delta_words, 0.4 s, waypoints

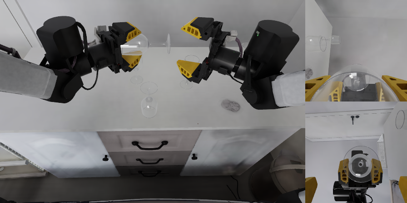R 84 248 386, -84 1 55, 0 100 -2, 93. L -40 255 411, 80 3 60, 1 -100 4, 57. Camera 505, 1 77 63, 100 -1 0

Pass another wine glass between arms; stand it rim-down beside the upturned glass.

R left 39 down 6 away 32 tipaway 0 open 1 L close 7
